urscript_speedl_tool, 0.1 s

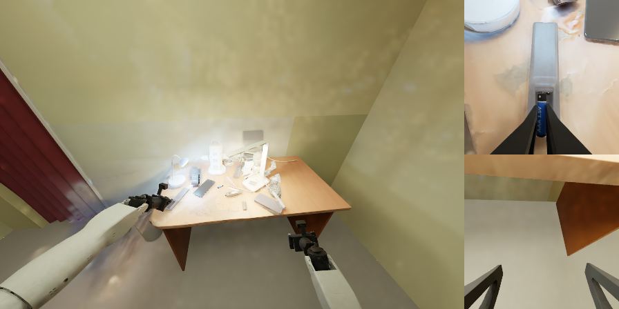R 361 748 392, 11 62 78, 99 -17 -1, 89. L -382 639 530, 24 70 67, 94 -1 -34, 10. Base. Camera 686, 0 51 86, 100 0 0

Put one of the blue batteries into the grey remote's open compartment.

speedl(in_tool([0.000, 0.000, 0.000, 0.00, 0.00, 0.00]), a=5) # right
rq_move(2) # right
speedl(in_tool([-0.027, 0.014, 0.033, -0.03, -0.03, 0.00]), a=5) # left
rq_move(255) # left
set_base([0.000, 0.000, 0.00])
